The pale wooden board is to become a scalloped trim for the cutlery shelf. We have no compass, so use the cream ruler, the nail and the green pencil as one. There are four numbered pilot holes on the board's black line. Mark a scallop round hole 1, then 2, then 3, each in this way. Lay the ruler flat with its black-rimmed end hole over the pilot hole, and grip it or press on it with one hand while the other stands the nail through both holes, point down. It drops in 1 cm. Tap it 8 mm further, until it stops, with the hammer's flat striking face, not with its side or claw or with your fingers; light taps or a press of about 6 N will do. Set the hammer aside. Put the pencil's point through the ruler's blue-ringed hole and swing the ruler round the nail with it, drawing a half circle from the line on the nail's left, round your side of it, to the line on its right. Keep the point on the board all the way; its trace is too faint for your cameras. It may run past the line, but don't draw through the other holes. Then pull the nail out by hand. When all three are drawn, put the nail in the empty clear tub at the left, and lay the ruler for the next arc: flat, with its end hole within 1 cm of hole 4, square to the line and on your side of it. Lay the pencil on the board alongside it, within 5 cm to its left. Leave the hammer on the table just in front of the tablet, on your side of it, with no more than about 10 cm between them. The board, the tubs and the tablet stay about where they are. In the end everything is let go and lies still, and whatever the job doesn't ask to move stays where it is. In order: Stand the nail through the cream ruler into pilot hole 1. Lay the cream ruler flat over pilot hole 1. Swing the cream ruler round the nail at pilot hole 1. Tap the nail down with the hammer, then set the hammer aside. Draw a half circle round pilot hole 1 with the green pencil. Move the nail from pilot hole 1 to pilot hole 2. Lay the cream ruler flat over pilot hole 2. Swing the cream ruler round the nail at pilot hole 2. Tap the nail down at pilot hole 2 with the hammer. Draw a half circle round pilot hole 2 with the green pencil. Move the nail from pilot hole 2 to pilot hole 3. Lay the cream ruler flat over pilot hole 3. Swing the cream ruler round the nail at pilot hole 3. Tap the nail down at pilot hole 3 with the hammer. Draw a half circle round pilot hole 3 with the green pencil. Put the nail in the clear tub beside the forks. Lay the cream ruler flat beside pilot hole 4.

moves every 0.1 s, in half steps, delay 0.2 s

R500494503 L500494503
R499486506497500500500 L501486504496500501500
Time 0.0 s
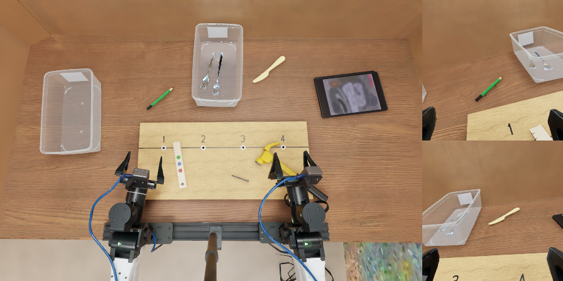C578 R558684280490508599599515509093 L448687280513512598597519485093

R503474518488502501500 L509472508490504503460
R509454526482506503500 L517448510486508505460
R527454550468518517500 L554450502478526517460
R547476570453530527500 L591470492466542528470
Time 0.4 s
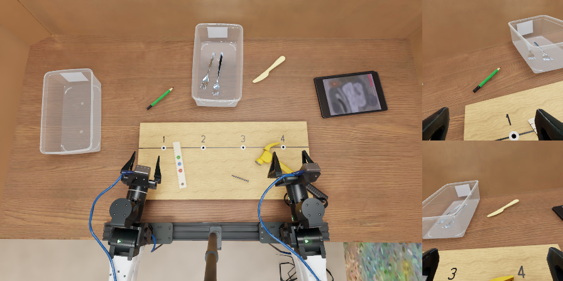C578 R558686282491519598599515507093 L448689280513523596597518482054

R570516590431544541500 L624500479456560545483
R583532601424554549500 L636510476455570556500
R585530611425564553500 L642518476460576567500
R585528617429570553500 L643520478465578571500
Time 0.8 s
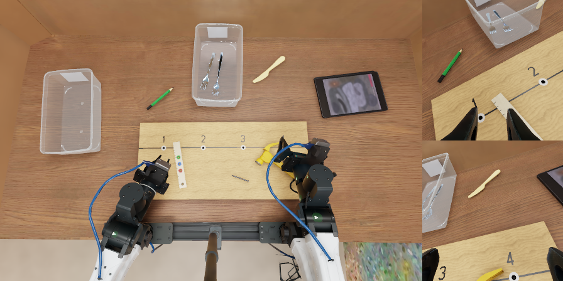C578 R568692293503559581594526477093 L468694275534558574580524445025

R585528621431574549500 L646524481472580573500
R588528624434578542500 L648526484476580575500
R575524611446570531500 L654524485482580576500
R563518598458560521500 L661528485483582575500
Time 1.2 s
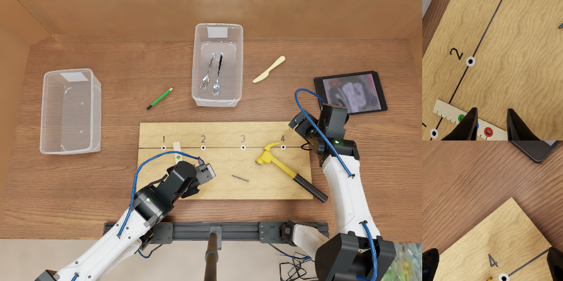C578 R581702309506594533570520431093 L491705267525591534532525409025

R542502566481542512500 L658530487485578571500
R527492547498526504500 L654532490486574568500
R514486522503514500500 L623520498493558548500
R509486518504508499500 L595512504499542528500
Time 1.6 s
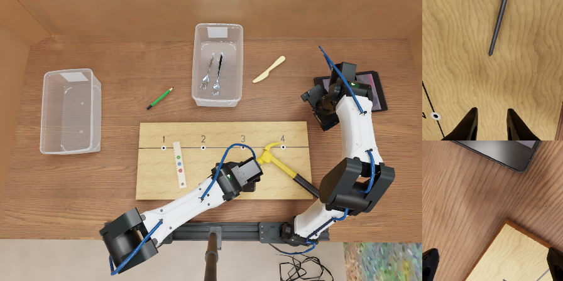C578 R588707320503599512550509414093 L513713261488599511481509402025

R508494514503506500500 L553496511503524510500
R508496511503506500500 L535488514506514498500
R510496513 L519490508506508498500
R507496510 L515490506503506498500
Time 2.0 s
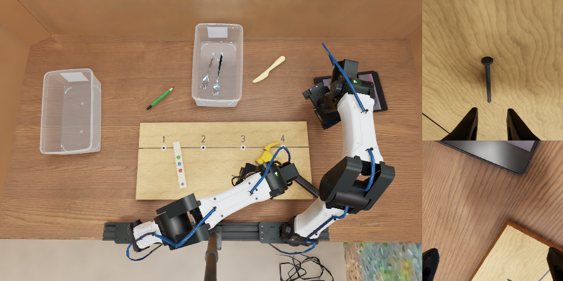C578 R588705321503599513548510413093 L523716261477597511465503406025

R504498505 L516490505503506498500
L516492505503506498500
L512494503
L507500500
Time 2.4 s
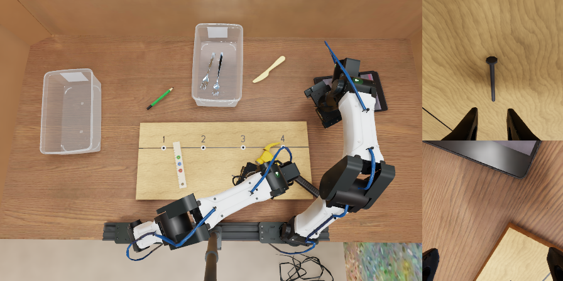C578 R589705322503599513547510412093 L524715262478597513463504407025

hold
hold
hold
hold
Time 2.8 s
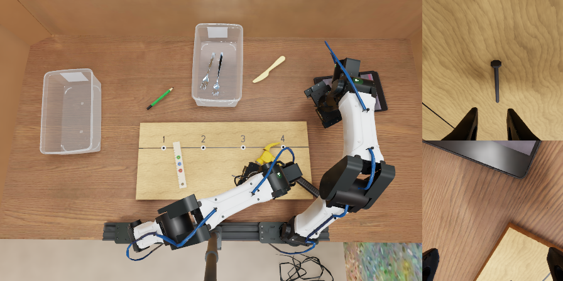C578 R589705322503599513547510412093 L525715262478597514462504408025

hold
L502510499500496500500
L502520496498492501500
L504536495498490504500
L506550495498488504500
L505550494498490504500
L504544495497492502500
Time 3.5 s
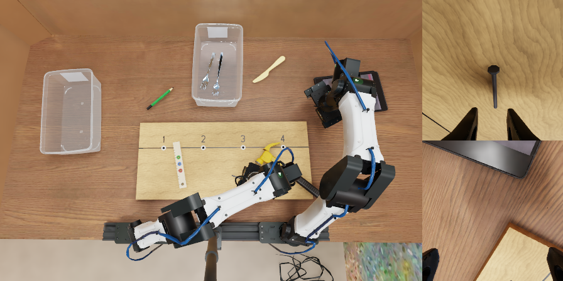C578 R589705322503599513547510412093 L525720262474596512463502407025

L499538496497494502500
L495536494496494505500
L492530493496494505500
L492534493495494506500
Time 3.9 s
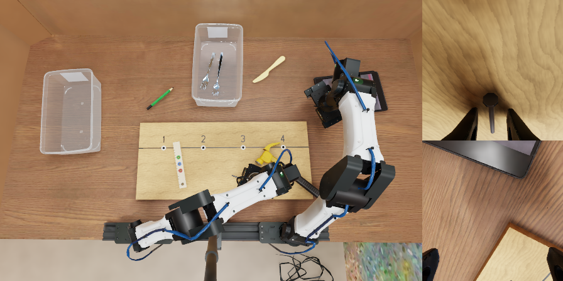C578 R589705322503599513547510412093 L525725261472595511464500407025

L492532493496494505475
L494530492495494504475
L496522498498494501494
L500510500500492497500
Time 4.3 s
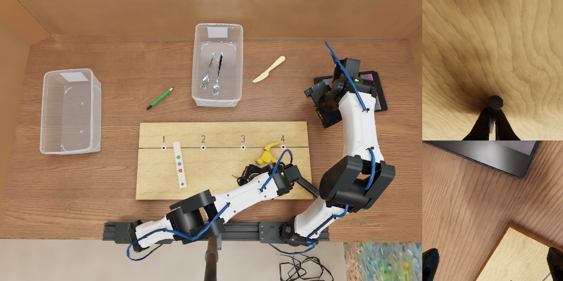C578 R589705322503599513547510412093 L525725261471595511464500407003

R480502493499494498500 L500500500500494497500
R456504485499488498500 L501492502499494496500
R411510461497478500460 L494470505498490491498
R370506442497466500460 L487448510496486488498
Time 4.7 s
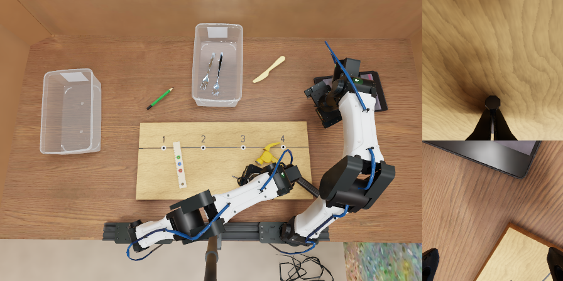C578 R588706321503599513547510412093 L525725261471595511464500407003

R344492432502456499475 L452426519487470470498
R339486431504452499492 L419404528480456450498
R339492425502450499500 L378404537475438429498
R340500422502448499500 L358422536472430416498
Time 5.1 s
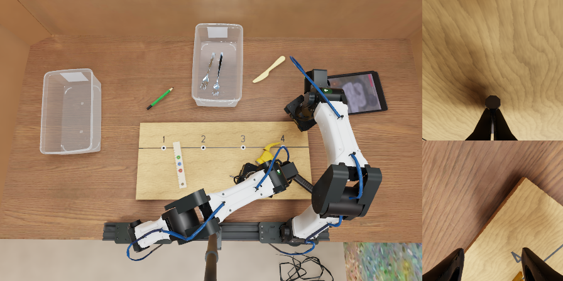C578 R564709312500600510565508425047 L518719263478598504474498403003

R341504421502446499500 L344446524475428409498
R343504420502444499500 L346460515482428406498
R346502420502444499500 L354464512500432403498
R349504421502444499500 L362464513514432402498
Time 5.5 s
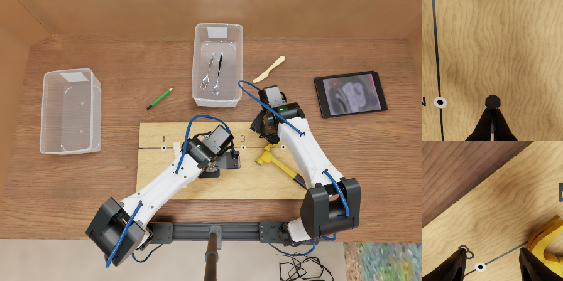C578 R539711301497600508584507446047 L495709274518598500514497401003

R349504421502446499500 L365466513532438409498
R350508422500446497500 L368468516545442417498
R346512428499448496500 L372474519559454429498
R344512432500450497500 L373478517567464440498
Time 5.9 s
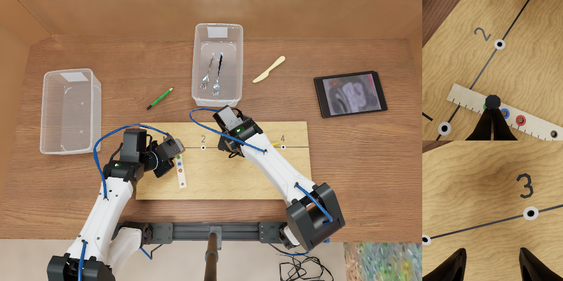C578 R513712288495600506597507477047 L465706282552579533557496418003

R345508433500454497500 L399486508564480455498
R347508432500458497500 L423494500555492464498
R371506444502466499500 L470498487536504471498
R398506454502474499500 L502498479519508476498
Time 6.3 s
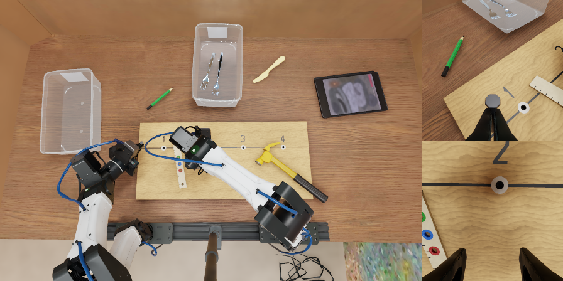C578 R486714276494600503600506506047 L438704291551546573579510439003

R444502475502486499500 L520492477510510483498
R472498489503492500500 L517492480505508486498
R491498494 L516496481504506489498
R495498496 L512498483503504490498
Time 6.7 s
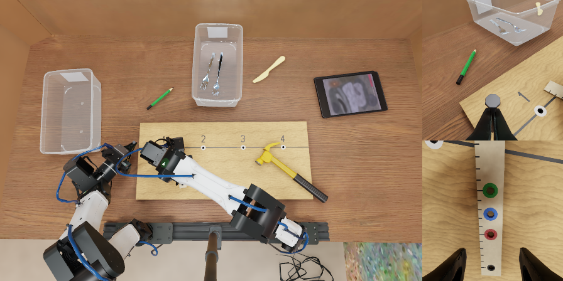C578 R470715269494600502598506520047 L434703292554534577579511440003

R495498496 L512498483504504492498
R495498496 L511498482504504492498
R495498496 L509498486502502493498
R496500495 L507496492
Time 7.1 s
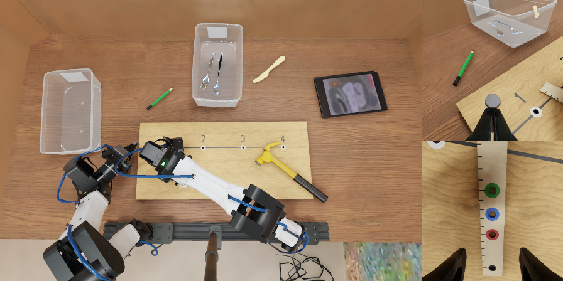C578 R470715269494600502598506520047 L435703291555532577579510439003

R498500497 L505496496
L502496499
hold
hold
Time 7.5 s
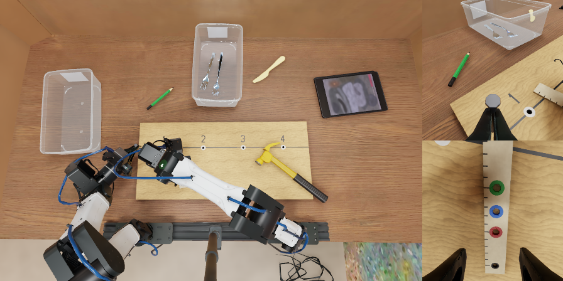C578 R469715268494600503598506521047 L436704289557530576578508438003

hold
hold
hold
R502510499499502498500
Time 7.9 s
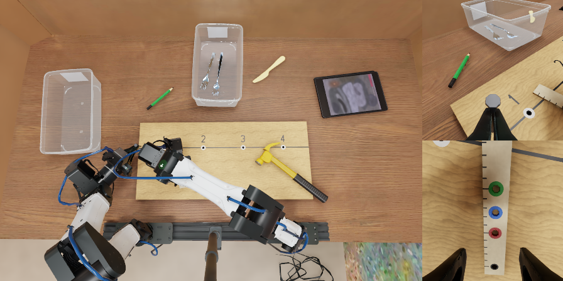C578 R469715269494600503598505521047 L436703289557530577578509438003

R502520499498502497500
R502538499497502492500
R503552498494504489500
R503552498496502491500
R502544496495502494500
